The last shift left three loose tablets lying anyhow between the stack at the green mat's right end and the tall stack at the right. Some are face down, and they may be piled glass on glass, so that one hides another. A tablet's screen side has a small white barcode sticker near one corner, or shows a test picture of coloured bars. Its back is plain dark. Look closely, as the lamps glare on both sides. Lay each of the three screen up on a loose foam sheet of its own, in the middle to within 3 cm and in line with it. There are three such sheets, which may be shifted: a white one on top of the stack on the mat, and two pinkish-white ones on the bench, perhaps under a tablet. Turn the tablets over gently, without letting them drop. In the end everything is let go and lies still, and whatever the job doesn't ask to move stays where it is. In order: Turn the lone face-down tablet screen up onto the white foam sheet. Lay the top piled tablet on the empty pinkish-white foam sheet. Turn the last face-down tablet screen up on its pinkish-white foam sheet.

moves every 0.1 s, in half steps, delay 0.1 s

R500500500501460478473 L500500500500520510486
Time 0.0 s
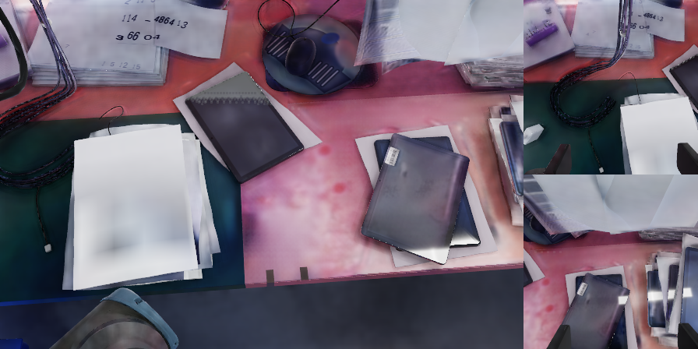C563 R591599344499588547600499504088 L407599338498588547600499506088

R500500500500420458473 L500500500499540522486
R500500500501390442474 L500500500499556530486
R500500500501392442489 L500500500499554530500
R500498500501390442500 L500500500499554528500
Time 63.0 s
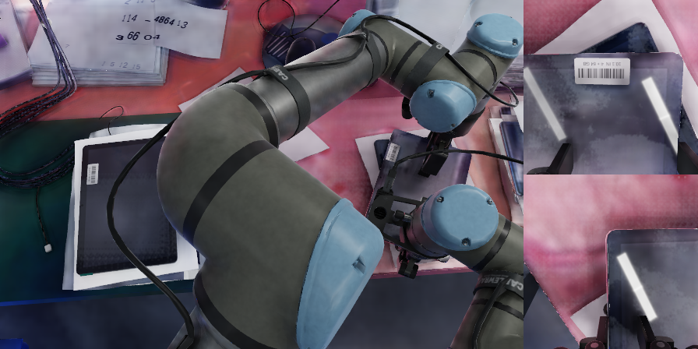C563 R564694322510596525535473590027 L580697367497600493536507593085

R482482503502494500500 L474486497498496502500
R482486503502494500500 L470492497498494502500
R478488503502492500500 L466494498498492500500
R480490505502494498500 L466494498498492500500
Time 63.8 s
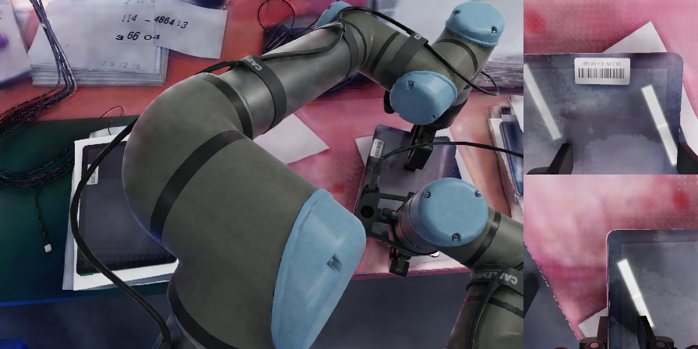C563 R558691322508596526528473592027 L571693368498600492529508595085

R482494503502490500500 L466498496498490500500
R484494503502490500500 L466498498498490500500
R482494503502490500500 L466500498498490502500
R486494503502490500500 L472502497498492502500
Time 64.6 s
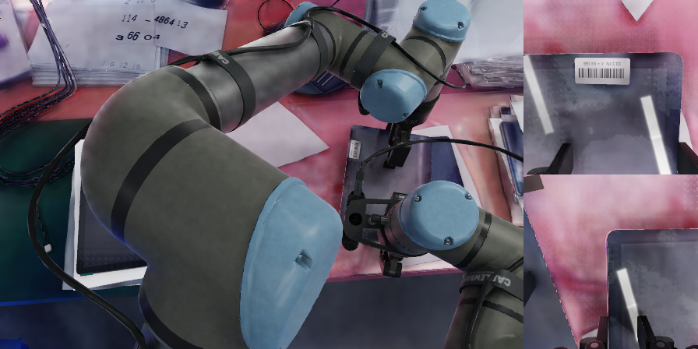C563 R553690322505596526516473595027 L560692368498600492517508598085

R484494503502488502500 L466498496500488500500
R482494503502488502500 L466498496498488500500
R486494503502490502500 L470500497498490500500
R486496505502490500500 L472500497498490500500
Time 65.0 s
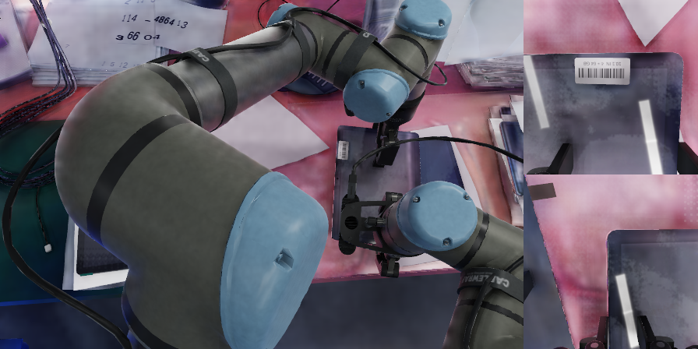C563 R550689322502596527509473596027 L554691369499600492509508599085

R486496505502490500500 L472500497498490500500
R484494505502488500500 L466500496498490500500
R484494505502488500500 L468500496498488500500
R482494505502488500500 L466500496500488500500
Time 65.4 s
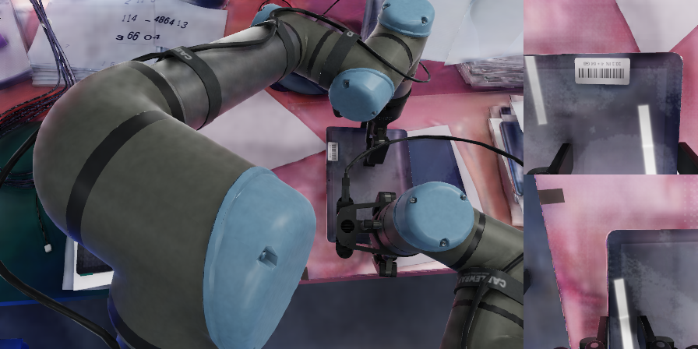C563 R548689322501596527502473596027 L548691369500600492503508600085

R482494505502488500500 L468500496498488500500
R484494505502492502500 L472500497498492500500
R484494505500492502500 L472500497498492500500
R482494505500492500500 L470498495498492500500
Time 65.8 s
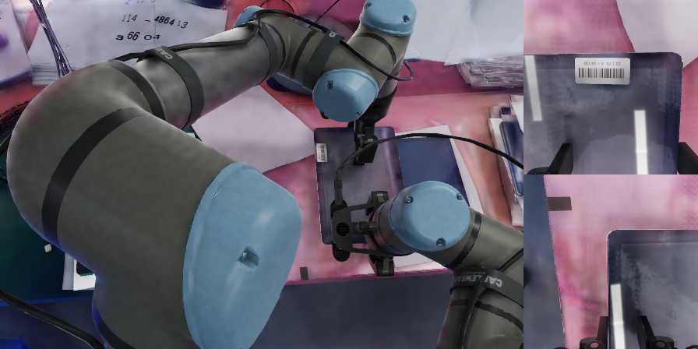C563 R545689322499596527496473596027 L543691369500600492496508600085

R480494507502490500500 L468498496500490500500
R480494507502492500500 L470498497498492500500
R482494507502492502500 L472500497498492500500
R484494505502494500500 L474500495498494500500
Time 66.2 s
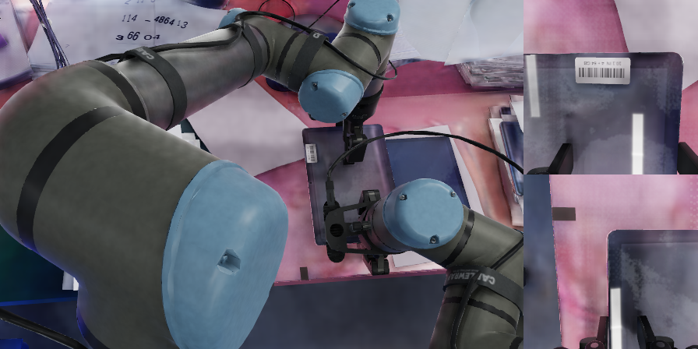C563 R542688322498596527491473596027 L537690369501600492491508599085

R484494505502494502500 L476500495498494500500
R486494505502494500500 L480500495500494500500
R488494507 L482500497
R486494505 L484502495
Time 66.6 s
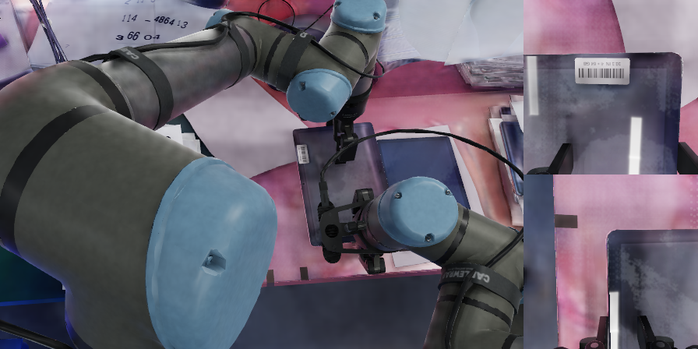C563 R540688322497596527487473595027 L533690369501600492487508599085

R486496505 L486502495498498500500
R486494505502498502500 L486502495
R488494505 L488500497
R488494505 L488500497
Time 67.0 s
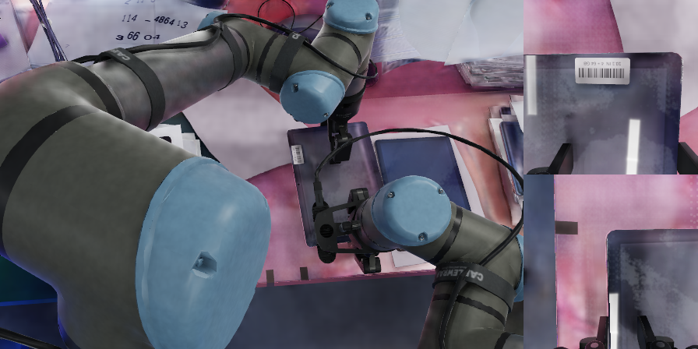C563 R538688323496596527486473595027 L531690369501600492486508599085

R488496505 L490500496498498500500
R488496503 L490502496
R490496504502498500500 L492502496
R490494504 L494502496
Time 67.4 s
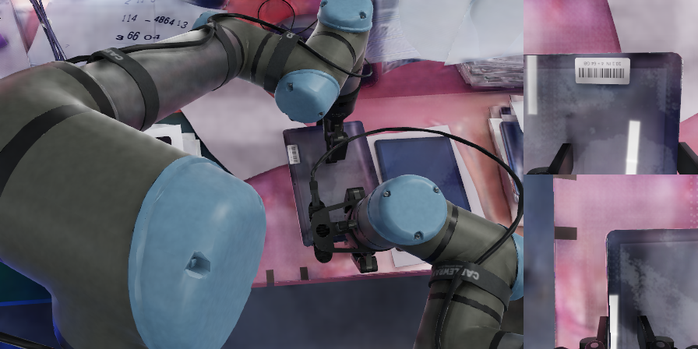C563 R537688323496596527486473595027 L529690369501600492485508599085

R492496506 L494500498
R492494506 L494500498
R494496506 L494500496
R494496506 L494500496
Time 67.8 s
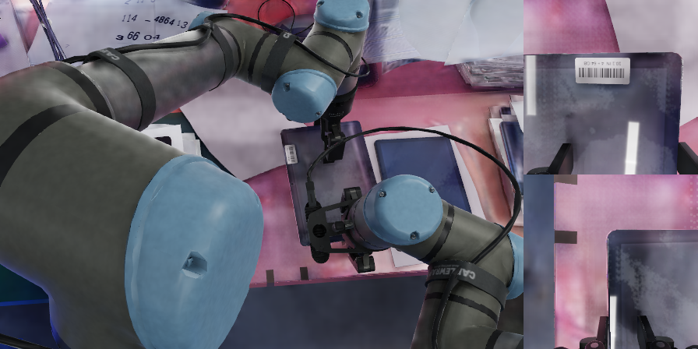C563 R535688323496596527485473595027 L528690370501600492485508598085

R494496504 L494502496
R492496504 L494502496
R492494504 L494502496498498500500
R494496506 L496500496
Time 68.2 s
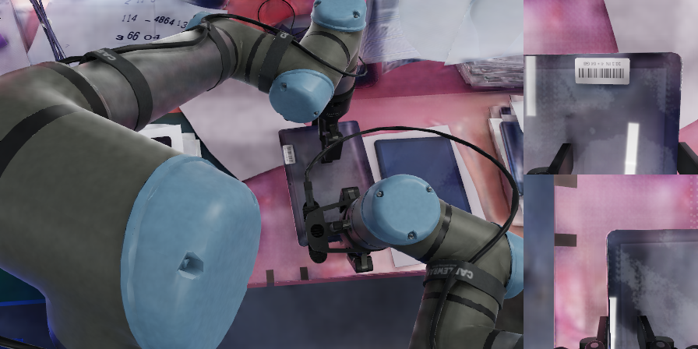C563 R535688323496596527485473595027 L526689369501600492485508598085

R492494506 L494502498
R494496506502498500500 L494502496
R492496506 L494502496
R496496504 L498500496
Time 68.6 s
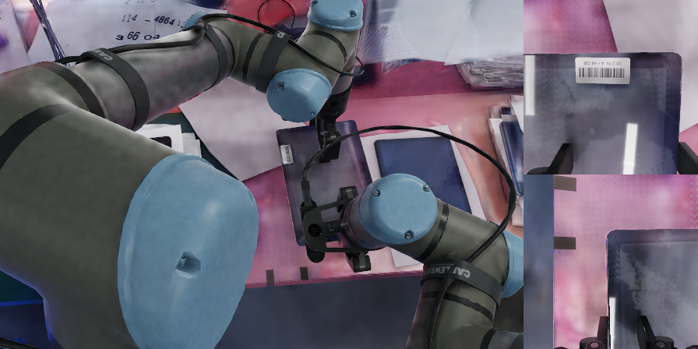C563 R534687323496596527484473595027 L525689370501600492484508598085

R496496504 L500502496
R498494504 L500502496
R498496504 L500502496
R498496504 L500502496
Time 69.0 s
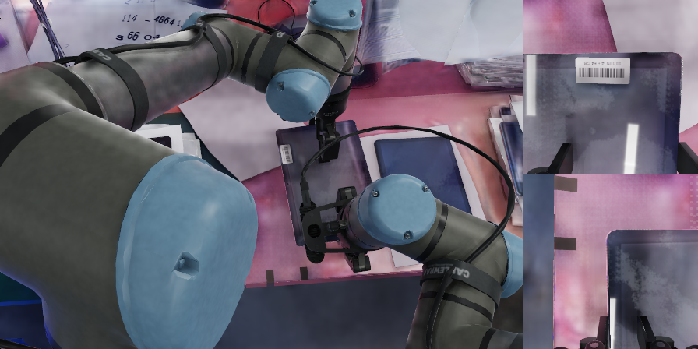C563 R534687323496596527484473595027 L525689370501600492484508598085

R498496504 L500502496
R498496504 L500502496
R498496504 L500502496
R491496512 L494502502
R485496521 L486502509
R479496527502498502500 L477502515500496500500
R479496529502496502500 L475502515
R479496527502494502500 L475504515498494500500
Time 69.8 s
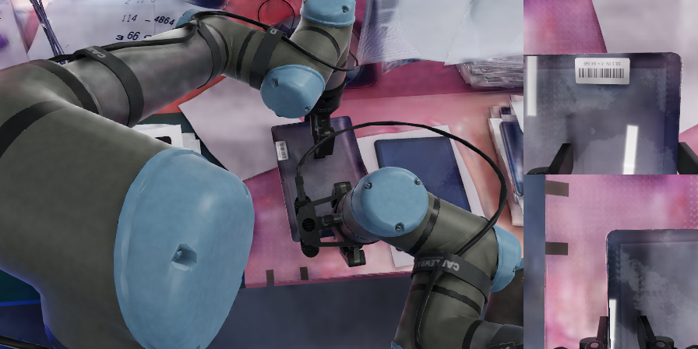C563 R532687325496596527483473595027 L522689372502600493483508598085

R479494529502494500500 L475502515498494500500
R481494527502494500500 L475502515498494500500
R481494529502494500500 L475504515498494500500
R481496527 L477504513
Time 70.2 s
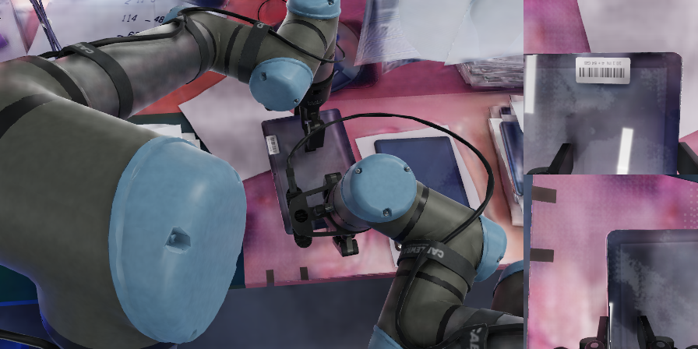C563 R529687330495596526479473594027 L518689376502600493479507597085

R481496527502494502500 L477504513498494500500
R483494527502492502500 L475506513496492500500
R485494529502488502500 L473506513496488500500
R485494529502490502500 L473506513496490500500
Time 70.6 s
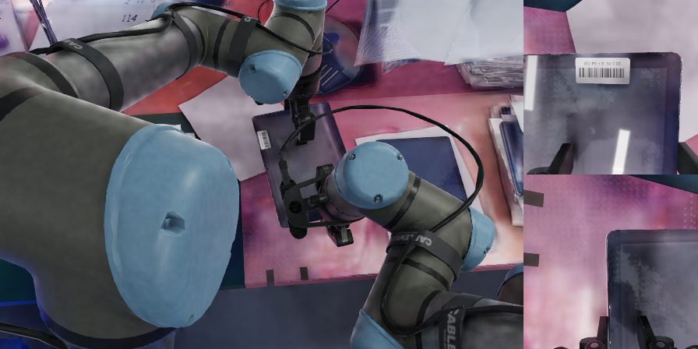C563 R526688333494596526475473593027 L513689379502600493475508596085

R485496529502490502500 L475504513498490500500
R483494529502490502500 L475504513498490500500
R487494521502494500500 L486504507498494500500
R487494521502494502500 L484506507498492500500
